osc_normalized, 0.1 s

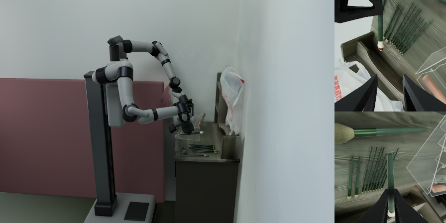R 449 -95 119, 20 48 -85, -30 86 42, 8. L 457 18 193, 46 -48 -75, -35 68 -65, 32. Camera 463 -1760 865, -8 94 -34, 100 9 0

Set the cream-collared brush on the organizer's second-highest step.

[-0.009, 0.049, 0.018, 0.050, 0.020, 0.033, 1.00, 0.009, 0.005, -0.015, 0.005, -0.004, 0.014, 0.30]
